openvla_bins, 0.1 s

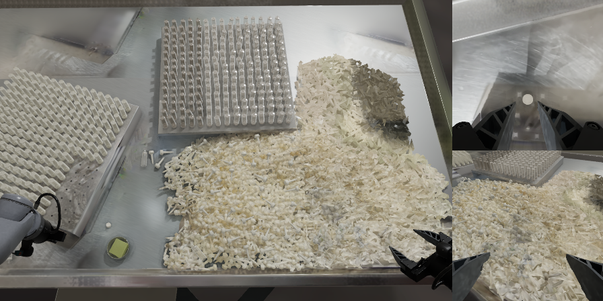R 452 228 940, -43 -38 82, 86 -44 25, 82. L -517 258 1122, 1 41 91, -97 -21 11, 24. Camera 1157, -1 -42 -91

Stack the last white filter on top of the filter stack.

128 128 128 128 128 128 254 128 128 128 128 128 128 70
